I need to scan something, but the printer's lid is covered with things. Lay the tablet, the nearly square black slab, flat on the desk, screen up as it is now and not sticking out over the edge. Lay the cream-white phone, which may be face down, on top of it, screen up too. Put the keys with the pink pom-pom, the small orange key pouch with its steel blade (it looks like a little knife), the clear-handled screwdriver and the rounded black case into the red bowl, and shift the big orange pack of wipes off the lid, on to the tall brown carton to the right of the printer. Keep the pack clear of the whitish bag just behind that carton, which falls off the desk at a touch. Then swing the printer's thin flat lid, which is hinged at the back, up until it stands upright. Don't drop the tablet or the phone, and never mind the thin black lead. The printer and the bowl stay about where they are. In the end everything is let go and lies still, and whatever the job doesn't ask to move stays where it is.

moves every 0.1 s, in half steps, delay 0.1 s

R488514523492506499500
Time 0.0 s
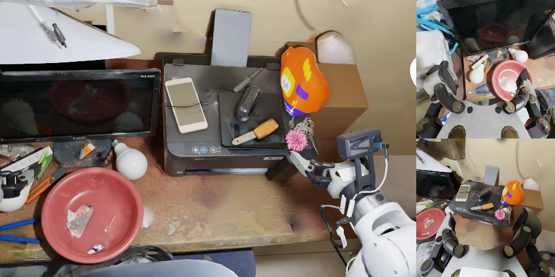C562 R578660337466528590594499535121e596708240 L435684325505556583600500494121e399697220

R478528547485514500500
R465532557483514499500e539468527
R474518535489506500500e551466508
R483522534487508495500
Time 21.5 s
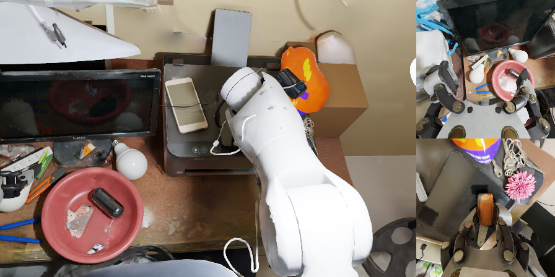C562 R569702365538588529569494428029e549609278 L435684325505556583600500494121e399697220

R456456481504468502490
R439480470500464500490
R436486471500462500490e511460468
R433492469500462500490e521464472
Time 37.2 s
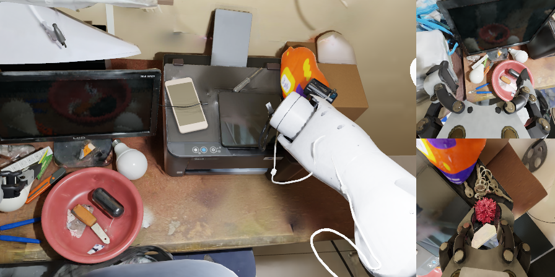C562 R588707359532588534580494441038e579603273 L435684325505556583600500494121e399697220

R491434475502486501490
R482418481502476501490
R458438487504472502490
R437466491504468502490
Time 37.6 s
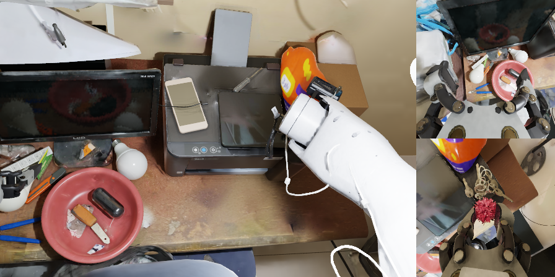C562 R585695354527588539588494452038e580596267 L435684325505556583600500494121e399697220

R443486491501476503490
R440488492502476501490
R430490492502470501490
R431492493502474501490e506494492
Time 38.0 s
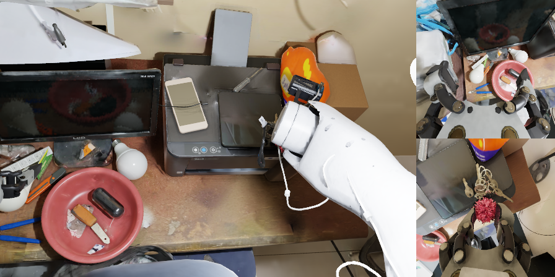C562 R573694352519588543595494470038e579592263 L435684325505556583600500494121e399697220

R436492493502474501490e509496493
R426492490501470503490
R435492490501474503490
R435492490502474501490
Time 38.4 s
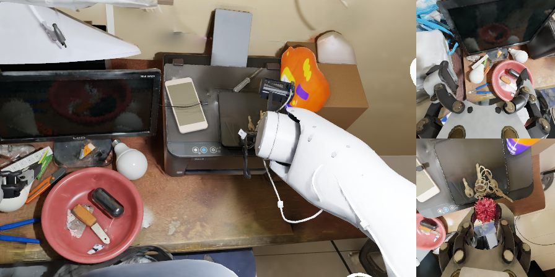C562 R561693350511588546599494488038e579591262 L435684325505556583600500494121e399697220

R427494487502470501490
R427494487501472503490e501498498
R430494486499474502490e502502501
R426494484499474502490
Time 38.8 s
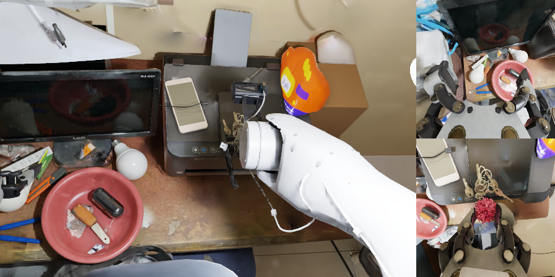C562 R548693347502588547600494507038e577591261 L435684325505556583600500494121e399697220

R423496483501474503490
R423498481502474501490
R422498480502474501490
R420498479500474500490e494506508
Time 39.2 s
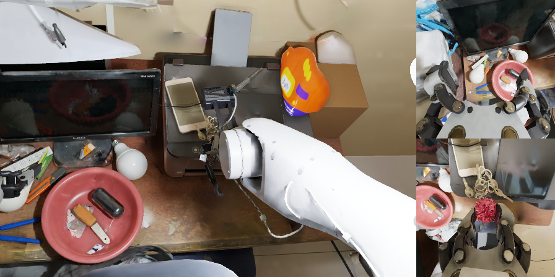C562 R534693343494588547597494524038e575591262 L435684325505556583600500494121e399697220

R447498486500482500490e501506509
R447500486501484503490
R436500482501478503490
R420504473499474502490
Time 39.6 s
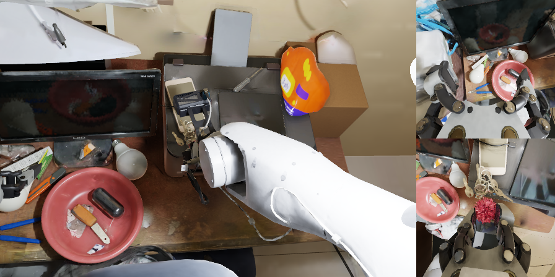C562 R522693340487588545593494537038e573591263 L435684325505556583600500494121e399697220

R449502483500484500490
R451510482500482500490e497510512
R443518476501478503490e497514518
R435522468498478504490
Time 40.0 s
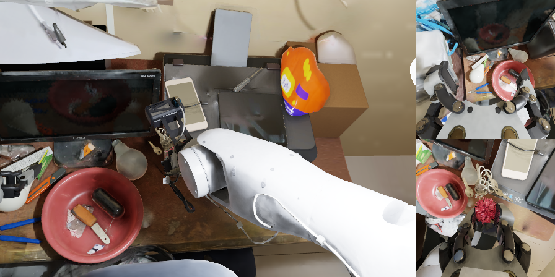C562 R512696336481588543587494549038e570593265 L435684325505556583600500494121e399697220

R441530464499476502490
R444538463500476500490
R450544459500478500490
R454548459499478502490e489526526
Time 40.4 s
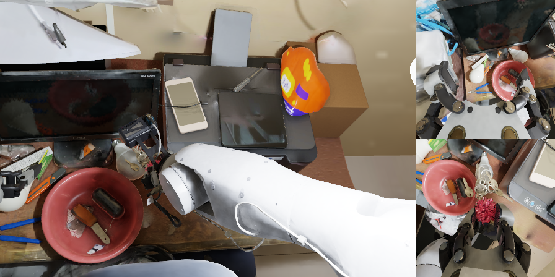C562 R502703329475588540578494562038e566596269 L435684325505556583600500494121e399697220

R459552459499478502490e492530529
R461554458497480501490
R473536471498486499490
R471536470499486502490
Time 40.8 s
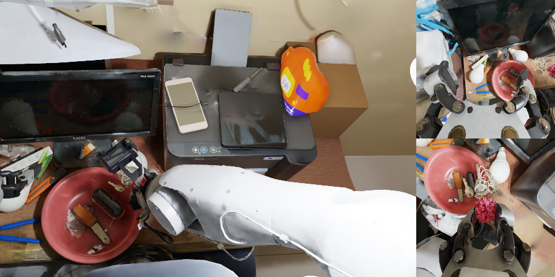C562 R496713322471589536569494572038e563601274 L435684325505556583600500494121e399697220

R464542467501484503490
R462556456497480501490
R471536470497486501490e488528519
R466534477500492500490e485532520
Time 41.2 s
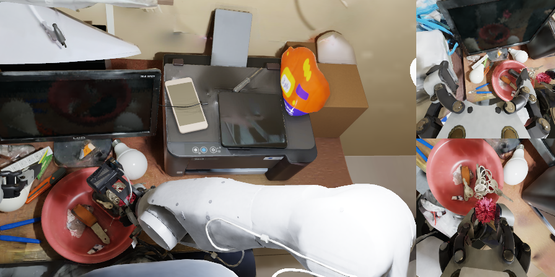C562 R490722316467589532561495579038e558606277 L435684325505556583600500494121e399697220

R452538480501492503490
R442548469499488502490
R463528480499494502490
R459526485
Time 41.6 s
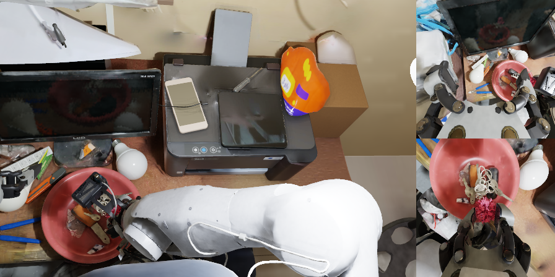C562 R483730312465589530557495582038e553613281 L435684325505556583600500494121e399697220

R446534490
R440540483
R455528488e479542513
R473526493e496540516
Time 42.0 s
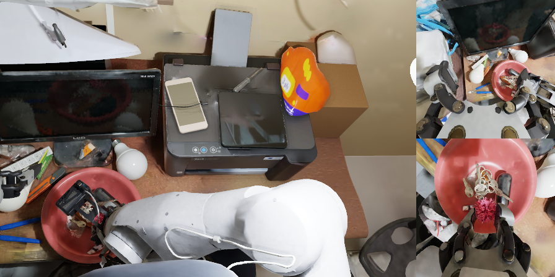C562 R474737311465588531557494582038e547620283 L435684325505556583600500494121e399697220

R482528497
R486528496
R490524498
R494524493
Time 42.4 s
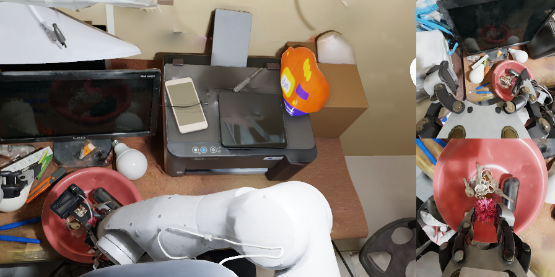C562 R471742311464588532558494581038e546626285 L435684325505556583600500494121e399697220

R497522492e507528509
R497518492e509528510
R498516490
R497516492
